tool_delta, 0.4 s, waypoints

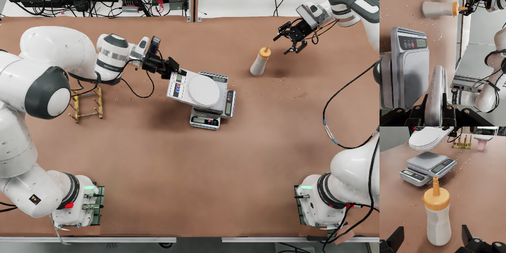R 430 885 750, -76 53 -37, -44 0 90, 84. L -29 832 558, 93 29 -23, 30 -96 -1, 21. Camera 1036, 0 93 36, 100 0 0

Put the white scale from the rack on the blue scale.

R500500500500500500499 L532455539475501506479
